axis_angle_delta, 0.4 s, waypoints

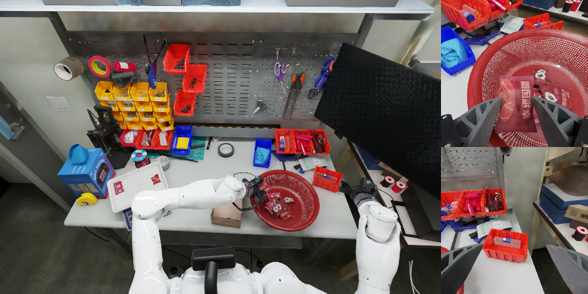R 397 -638 260, 84 -28 -47, -32 -95 0, 77. L 447 -250 151, 39 -63 -67, -85 -53 0, 37. Camera -126 -18 1120, 67 -3 -74, -6 -100 -2

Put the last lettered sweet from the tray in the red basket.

right position: 0.0 0.0 0.0; rotation: 0.48 0.30 -0.83 0.1
left position: -0.7 -10.9 -3.5; rotation: -0.16 -0.06 -0.99 14.3; gripper: 0.0
